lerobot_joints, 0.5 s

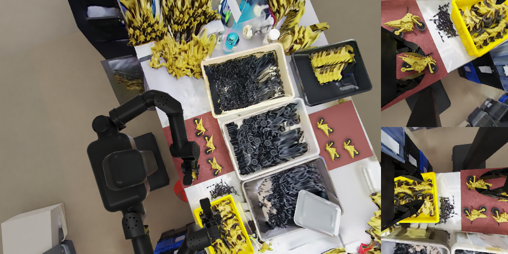R joints -95 -94 89 -136 0 42 93, 324 -385 147, 0 0 -100, 100 -2 0, 57. L joints 80 169 76 -111 65 49 -22, 300 -151 39, -10 -39 -91, -90 42 -8, 50. Camera 343 -13 1511, 3 8 -100, 94 -34 0
{"right_j1.pos": -95.5, "right_j2.pos": -94.4, "right_j3.pos": 88.6, "right_j4.pos": -136.4, "right_j5.pos": -0.1, "right_j6.pos": 42.5, "right_j7.pos": 93.0, "right_grip.pos": 61, "left_j1.pos": 79.6, "left_j2.pos": 169.5, "left_j3.pos": 75.6, "left_j4.pos": -110.5, "left_j5.pos": 64.7, "left_j6.pos": 48.9, "left_j7.pos": -22.0, "left_grip.pos": 53}

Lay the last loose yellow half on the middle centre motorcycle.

{"right_j1.pos": -95.5, "right_j2.pos": -94.4, "right_j3.pos": 88.6, "right_j4.pos": -136.4, "right_j5.pos": -0.1, "right_j6.pos": 42.5, "right_j7.pos": 93.0, "right_grip.pos": 62, "left_j1.pos": 80.6, "left_j2.pos": 170.6, "left_j3.pos": 75.1, "left_j4.pos": -108.5, "left_j5.pos": 63.6, "left_j6.pos": 48.3, "left_j7.pos": -22.8, "left_grip.pos": 40}
